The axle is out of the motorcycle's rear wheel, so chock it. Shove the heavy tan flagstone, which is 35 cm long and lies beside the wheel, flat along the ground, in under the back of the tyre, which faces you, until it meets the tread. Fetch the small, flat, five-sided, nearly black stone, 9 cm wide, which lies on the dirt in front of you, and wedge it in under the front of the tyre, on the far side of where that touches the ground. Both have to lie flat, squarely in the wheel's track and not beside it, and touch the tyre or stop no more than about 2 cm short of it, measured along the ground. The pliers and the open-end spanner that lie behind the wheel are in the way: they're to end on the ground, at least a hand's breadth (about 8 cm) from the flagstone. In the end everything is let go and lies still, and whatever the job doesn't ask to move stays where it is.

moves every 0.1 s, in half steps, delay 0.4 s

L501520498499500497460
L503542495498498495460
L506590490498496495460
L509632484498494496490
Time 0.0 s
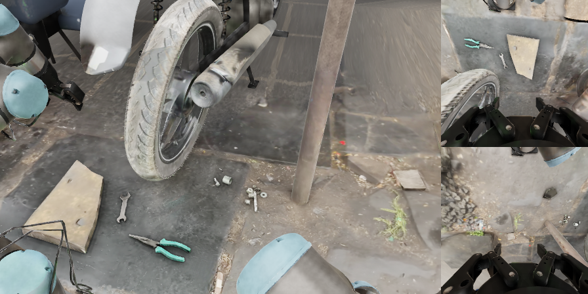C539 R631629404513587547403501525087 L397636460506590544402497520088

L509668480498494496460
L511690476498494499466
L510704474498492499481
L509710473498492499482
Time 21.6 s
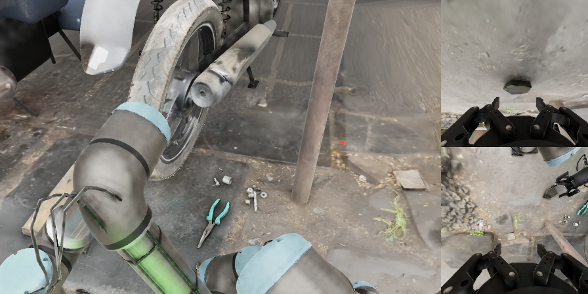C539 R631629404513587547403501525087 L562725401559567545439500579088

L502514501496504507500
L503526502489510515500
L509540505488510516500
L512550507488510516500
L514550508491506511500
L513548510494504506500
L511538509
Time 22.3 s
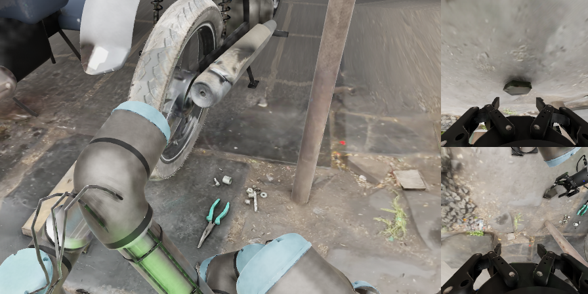C539 R631629404513587547403501525087 L563726401558569543440500580088

L510530506
L507520504
L505512503
L502506501
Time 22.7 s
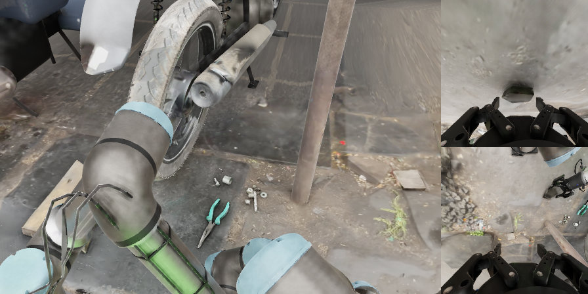C539 R631629404513587547403501525087 L564732402555574539443500582088

hold
hold
hold
hold
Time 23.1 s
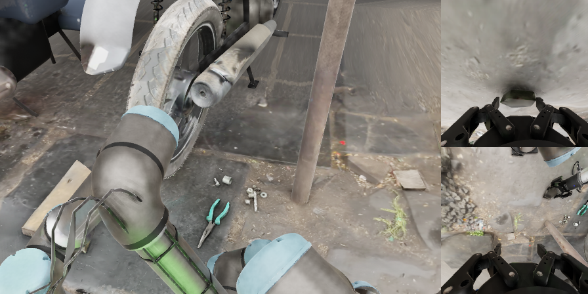C539 R631629404513587547403501525087 L565735403555574538443500582088

L500500500500500500460
L500500500500500500460
L500500500500500500460
hold
L490482501501500503460
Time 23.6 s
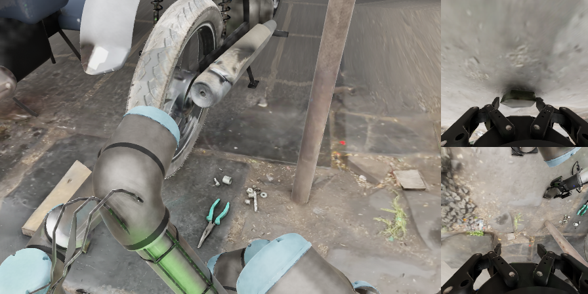C539 R631629404513587547403501525087 L565735403555574538443500582088

L480464503501500503460
L432442510498500508460
L391422514495502509460
L347422521491502511490
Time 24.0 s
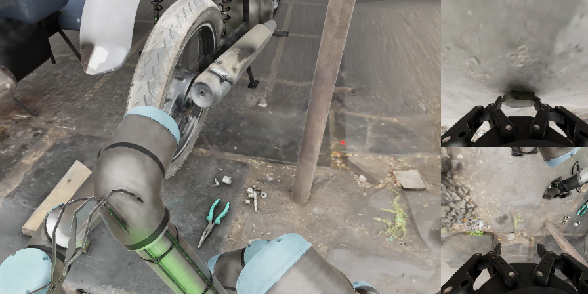C539 R631629404513587547403501525087 L565735403555574538443501582078

L318428525490502513490
L299440531489504515490
L289450532489504515490
L284458536489504515490
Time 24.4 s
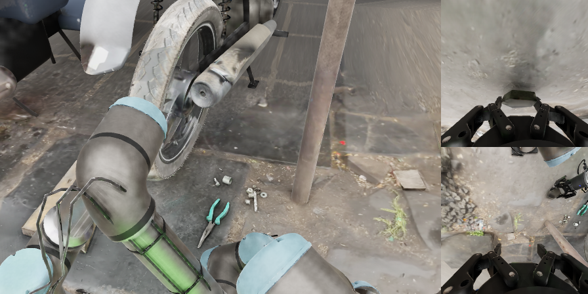C539 R631629404513587547403501525087 L556728404553576537443499582078

L282464540490504513490
L281470541490504513490
L281474546491504511490
L283478549491504511490
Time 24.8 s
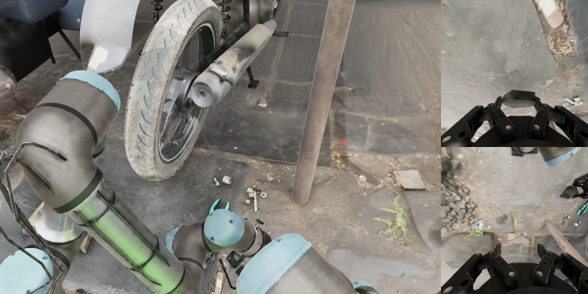C539 R631629404513587547403501525087 L536722407549581533445499583078

L283480554493504512490
L285482559494504510490
L286484565495506509490
L289488571496506507490
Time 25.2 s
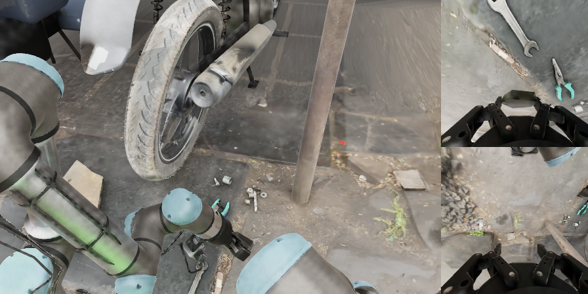C539 R631629404513587547403501525087 L506718413544585529446500584078

L291490577497506505490
L297492587498506503490
L300494593497508501490
L307496604498508499490
